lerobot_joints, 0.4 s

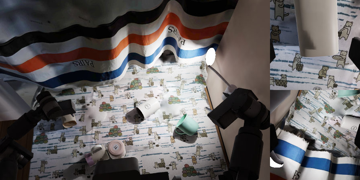R joints 91 106 62 106 -142 -54 -76, 349 -403 363, 59 4 -81, -49 81 -31, 86. L joints -144 -75 147 -93 -45 106 -67, 481 295 104, 15 2 -99, 15 -99 0, 86. Camera -46 -44 1233, 49 -3 -87, -11 -99 -2
{"right_j1.pos": 91.2, "right_j2.pos": 106.0, "right_j3.pos": 62.2, "right_j4.pos": 105.8, "right_j5.pos": -141.9, "right_j6.pos": -54.4, "right_j7.pos": -76.3, "right_grip.pos": 100, "left_j1.pos": -143.8, "left_j2.pos": -75.0, "left_j3.pos": 147.3, "left_j4.pos": -92.7, "left_j5.pos": -45.4, "left_j6.pos": 106.1, "left_j7.pos": -67.2, "left_grip.pos": 100}

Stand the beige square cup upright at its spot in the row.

{"right_j1.pos": 91.2, "right_j2.pos": 106.0, "right_j3.pos": 62.2, "right_j4.pos": 105.8, "right_j5.pos": -141.9, "right_j6.pos": -54.4, "right_j7.pos": -76.3, "right_grip.pos": 100, "left_j1.pos": -145.4, "left_j2.pos": -75.2, "left_j3.pos": 150.8, "left_j4.pos": -91.0, "left_j5.pos": -44.8, "left_j6.pos": 103.3, "left_j7.pos": -72.9, "left_grip.pos": 100}
